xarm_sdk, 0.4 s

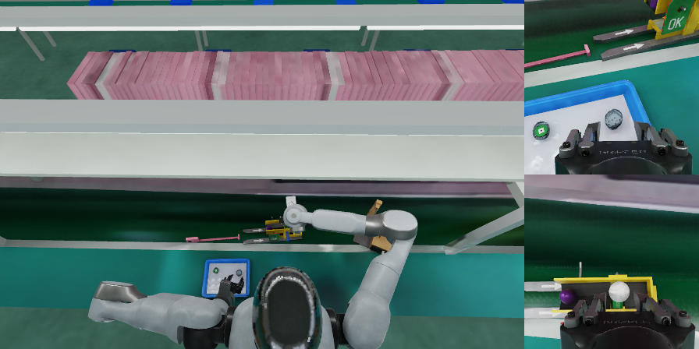R 486 -53 171, 37 3 -93, 10 -100 1, 36. L 249 181 65, 64 -14 -76, -22 -98 0, 46. Camera -81 37 1383, 57 3 -82, 2 -100 -2
right.set_servo_cartesian([486.2, -53.3, 170.9, 179.7, -21.5, 5.8])
right.set_gripper_position(304)
left.set_servo_cartesian([248.8, 181.2, 65.4, 179.9, -40.8, -12.4])
left.set_gripper_position(380)

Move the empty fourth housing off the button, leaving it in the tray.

right.set_servo_cartesian([483.1, -53.5, 179.0, 179.7, -21.5, 5.7])
right.set_gripper_position(319)
left.set_servo_cartesian([248.8, 181.4, 65.2, 179.9, -40.8, -12.4])
